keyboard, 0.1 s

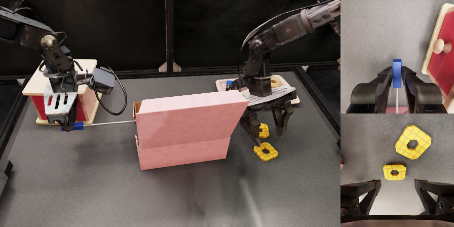R 231 489 435, 19 89 -41, 91 -1 41, 59. L -233 460 451, 0 100 0, -16 0 99, 14. Camera 530, 0 69 73, 100 0 0

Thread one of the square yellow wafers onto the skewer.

R> a1 f4 w1 L> x14
